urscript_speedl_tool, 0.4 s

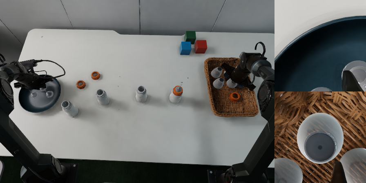R 433 822 417, 14 98 12, 66 0 -75, 43. L -479 829 408, -3 98 19, 98 -1 20, 22. Camera 858, -2 91 41, 100 2 0

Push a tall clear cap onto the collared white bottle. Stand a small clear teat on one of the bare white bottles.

speedl(in_tool([-0.050, -0.058, -0.164, 0.07, -0.03, -0.35]), a=5) # right
rq_move(176) # right
speedl(in_tool([-0.056, 0.097, -0.164, -0.01, 0.02, 0.10]), a=5) # left
rq_move(213) # left
